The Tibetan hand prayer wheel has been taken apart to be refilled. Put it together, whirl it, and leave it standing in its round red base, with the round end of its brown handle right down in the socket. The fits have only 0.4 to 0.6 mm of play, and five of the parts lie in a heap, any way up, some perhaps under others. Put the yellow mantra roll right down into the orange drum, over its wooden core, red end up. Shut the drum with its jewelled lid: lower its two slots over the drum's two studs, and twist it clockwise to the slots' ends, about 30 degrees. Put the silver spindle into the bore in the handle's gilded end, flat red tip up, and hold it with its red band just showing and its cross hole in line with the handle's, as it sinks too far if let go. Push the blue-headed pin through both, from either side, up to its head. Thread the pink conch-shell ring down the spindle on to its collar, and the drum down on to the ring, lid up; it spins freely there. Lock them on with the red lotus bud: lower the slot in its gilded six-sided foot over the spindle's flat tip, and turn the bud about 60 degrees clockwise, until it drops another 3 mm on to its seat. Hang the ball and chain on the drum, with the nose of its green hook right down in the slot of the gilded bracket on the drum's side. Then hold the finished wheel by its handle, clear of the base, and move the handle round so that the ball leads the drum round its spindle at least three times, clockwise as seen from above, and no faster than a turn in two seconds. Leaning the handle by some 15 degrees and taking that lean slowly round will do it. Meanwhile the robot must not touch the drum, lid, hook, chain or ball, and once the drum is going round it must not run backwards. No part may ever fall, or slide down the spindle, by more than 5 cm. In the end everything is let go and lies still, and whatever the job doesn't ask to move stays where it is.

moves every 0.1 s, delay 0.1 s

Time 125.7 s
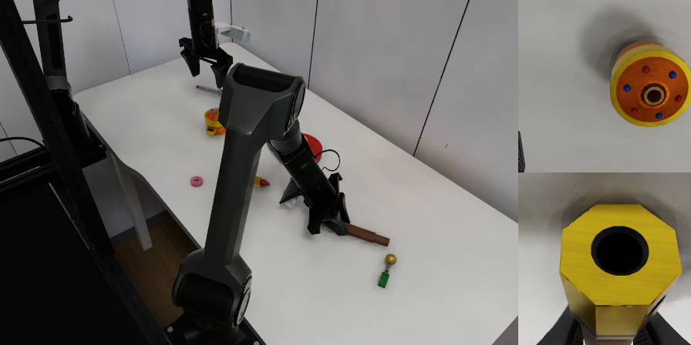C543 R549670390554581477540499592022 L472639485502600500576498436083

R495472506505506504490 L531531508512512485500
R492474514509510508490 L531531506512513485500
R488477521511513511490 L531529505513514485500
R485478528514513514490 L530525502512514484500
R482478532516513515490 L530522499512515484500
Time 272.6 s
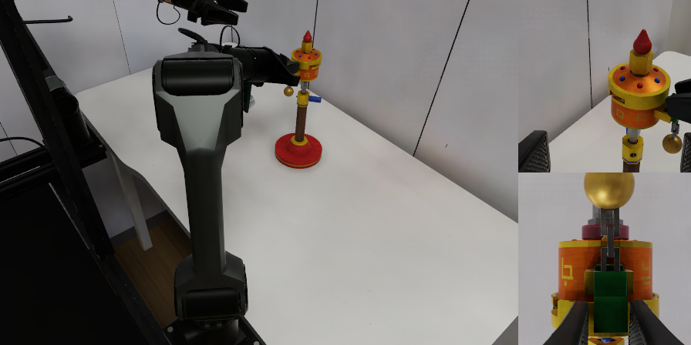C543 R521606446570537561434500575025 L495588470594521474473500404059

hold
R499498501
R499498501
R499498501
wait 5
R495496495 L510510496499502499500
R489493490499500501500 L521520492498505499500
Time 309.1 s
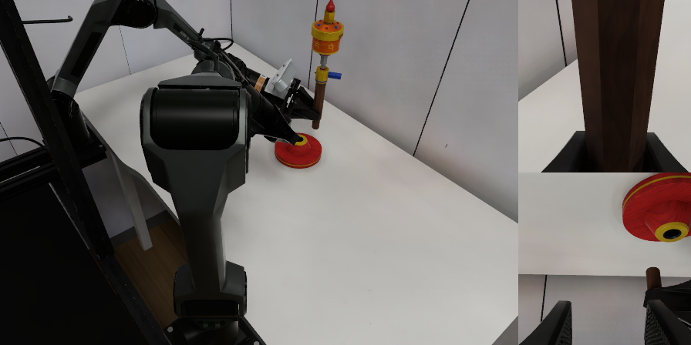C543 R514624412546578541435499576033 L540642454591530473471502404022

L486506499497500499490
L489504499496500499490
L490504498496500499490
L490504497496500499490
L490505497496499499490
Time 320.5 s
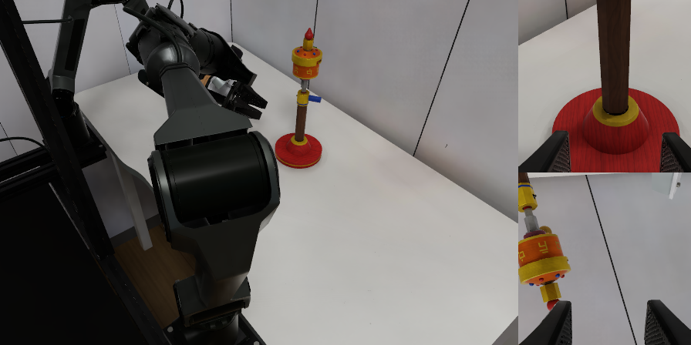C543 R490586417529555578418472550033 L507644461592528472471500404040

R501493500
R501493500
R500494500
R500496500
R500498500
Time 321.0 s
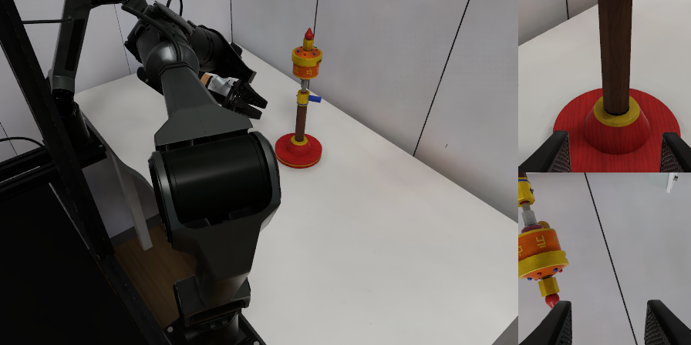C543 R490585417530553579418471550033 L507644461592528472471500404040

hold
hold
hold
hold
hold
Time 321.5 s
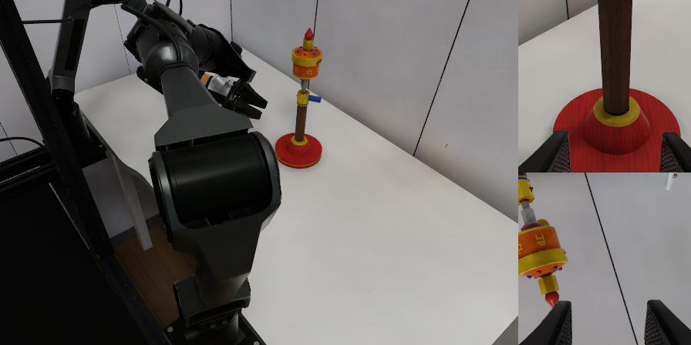C543 R490585417530553579418471550033 L507644461592528472471500404040

hold
hold
hold
hold
hold
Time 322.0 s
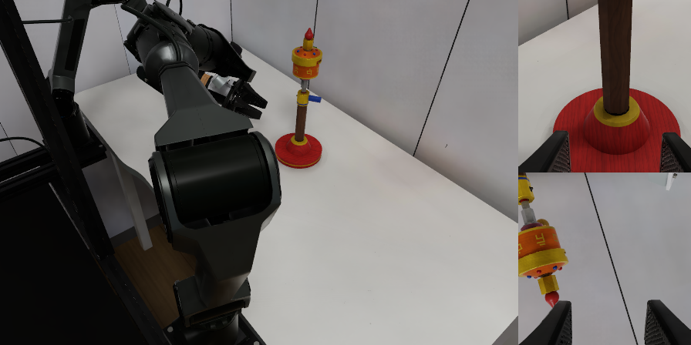C543 R490584417530553579418471550033 L507644461592528472471500404040

hold
hold
hold
hold
hold
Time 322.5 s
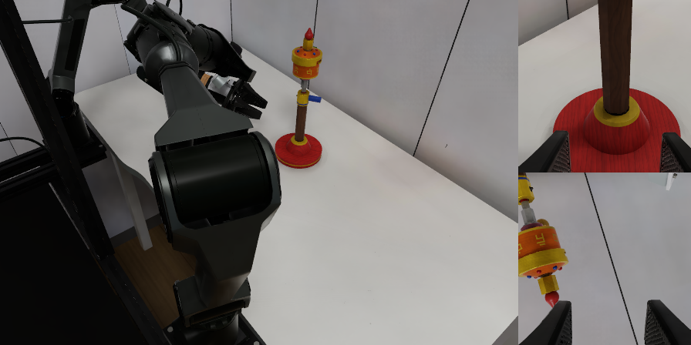C543 R490584417530553579418471550033 L507644461592528472471500404040

done
